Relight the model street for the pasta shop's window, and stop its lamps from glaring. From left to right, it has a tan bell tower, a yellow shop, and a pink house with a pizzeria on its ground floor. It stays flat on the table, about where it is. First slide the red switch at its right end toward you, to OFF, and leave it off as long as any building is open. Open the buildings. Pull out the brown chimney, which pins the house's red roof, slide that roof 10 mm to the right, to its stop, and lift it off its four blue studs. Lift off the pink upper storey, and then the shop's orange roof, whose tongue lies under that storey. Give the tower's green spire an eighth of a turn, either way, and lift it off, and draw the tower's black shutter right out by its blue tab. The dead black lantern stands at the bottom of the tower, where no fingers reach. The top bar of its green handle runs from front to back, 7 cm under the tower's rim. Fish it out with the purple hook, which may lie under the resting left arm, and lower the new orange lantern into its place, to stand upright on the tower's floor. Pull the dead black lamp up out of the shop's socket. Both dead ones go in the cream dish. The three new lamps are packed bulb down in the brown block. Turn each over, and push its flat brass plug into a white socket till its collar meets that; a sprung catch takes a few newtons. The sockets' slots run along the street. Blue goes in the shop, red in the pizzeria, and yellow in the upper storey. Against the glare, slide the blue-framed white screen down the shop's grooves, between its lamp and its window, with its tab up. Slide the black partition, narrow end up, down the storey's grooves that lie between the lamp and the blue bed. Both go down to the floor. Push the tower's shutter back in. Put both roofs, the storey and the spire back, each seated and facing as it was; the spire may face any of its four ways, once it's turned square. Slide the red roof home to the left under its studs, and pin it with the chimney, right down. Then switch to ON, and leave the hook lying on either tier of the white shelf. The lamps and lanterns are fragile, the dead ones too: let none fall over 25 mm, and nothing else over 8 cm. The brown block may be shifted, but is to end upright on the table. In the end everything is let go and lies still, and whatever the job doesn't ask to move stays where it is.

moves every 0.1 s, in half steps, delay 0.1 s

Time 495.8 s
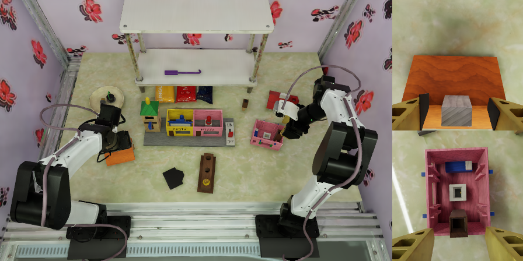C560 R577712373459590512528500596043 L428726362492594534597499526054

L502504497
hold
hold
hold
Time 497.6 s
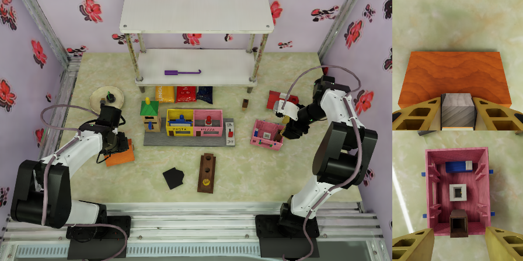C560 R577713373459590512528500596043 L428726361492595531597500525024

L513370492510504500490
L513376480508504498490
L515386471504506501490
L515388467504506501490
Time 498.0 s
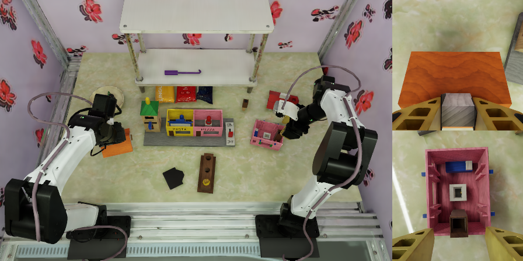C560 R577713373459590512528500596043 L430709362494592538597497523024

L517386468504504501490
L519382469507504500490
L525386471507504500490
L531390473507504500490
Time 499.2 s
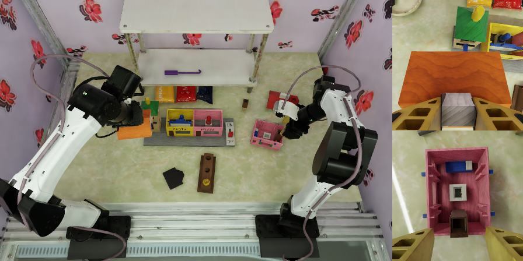C560 R577713373459590512528500596043 L453676361504590543599492509024

L553478514504496501490
L556480517504496501490
L548478515
L554482517504498501490
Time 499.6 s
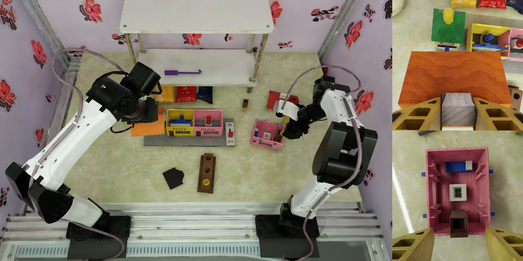C560 R577713373459590512528500596043 L464675363505590542599491506024

L557482519504498501490
L549478517
L553492519503498502490
L555502523503498502490
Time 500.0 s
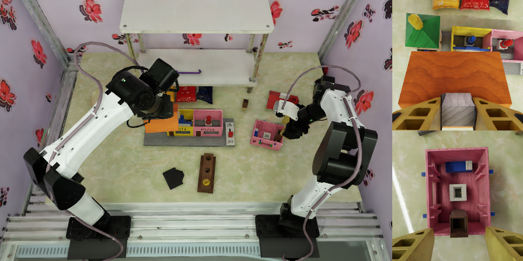C560 R577713373459590512528500596043 L474675366507591542600491503024

L544500520
L544518525501500503490
L542528531501500503490
L537518530
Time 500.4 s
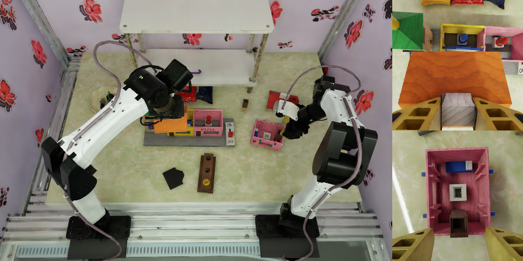C560 R577713373459590512528500596043 L480680368505592538600493502024

L534530535503502502490
L533536537503502502490
L526528532
L526544537501504503490
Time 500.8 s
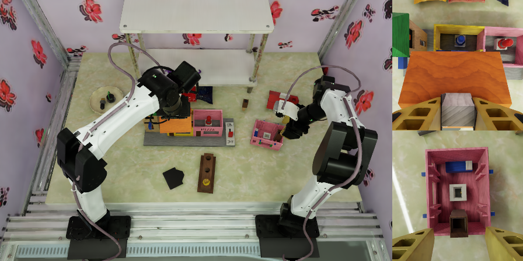C560 R577713373459590512528500596043 L483687372503593536600496502024

L525554538499506504490
L520546531499506504490
L511544541
L501534549499502502490
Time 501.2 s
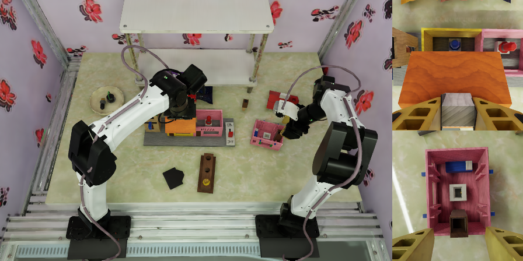C560 R577713373459590512528500596043 L487696376501594533600499499024

L496522545
L496520545
L501506544505502496490
L506496545508504496490
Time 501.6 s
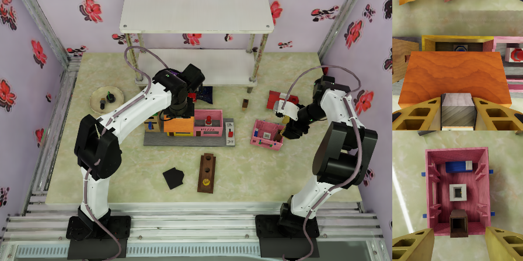C560 R577713373459590512528500596043 L485702381499595530600501500024

L504494544508502496490
L505498535508502496490
L506502526507502497490
L505504521505502496490
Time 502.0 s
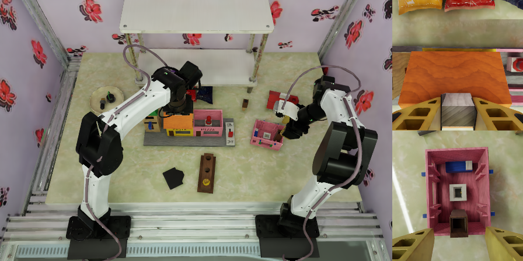C560 R577713373459590512528500596043 L485704385500595532600500499024

L503512517
L498518513
L498518511
L499514509
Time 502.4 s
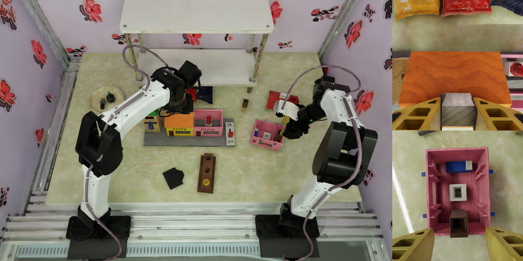C560 R577713373459590512528500596043 L485704387502594533600499499024

L502506508
L500506507
L498506506
L498506506
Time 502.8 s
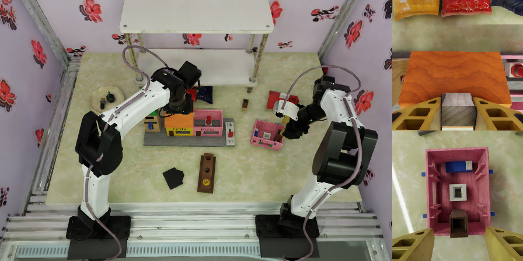C560 R577713373459590512528500596043 L485705387502594533600498498024

L498506506
L499506504
L501504503
hold
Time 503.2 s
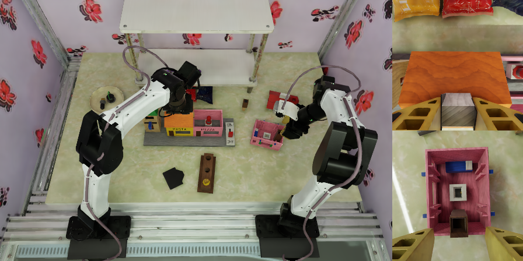C560 R577713373459590512528500596043 L485706388502594533600499498024

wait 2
L500502500
L498508499499500502490
L497512501
L498516499497500505490
